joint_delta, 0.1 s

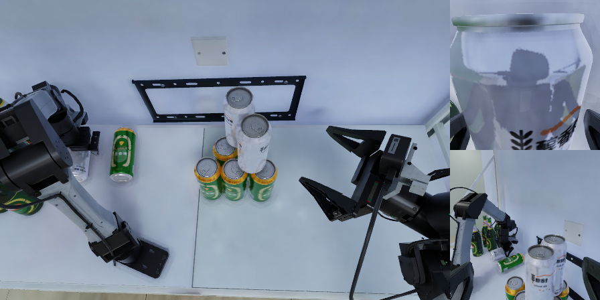R joints 25 63 47 29 -54 8, 231 -48 385, 17 98 13, 98 -17 3, 98. L joints 52 108 72 -50 -9 24, 194 599 35, -10 14 -98, 46 -87 -17, 98. Camera -1 3 787, 42 21 -88, 37 -93 -5

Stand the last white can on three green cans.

R497522494493491500501 L505508499514502506458
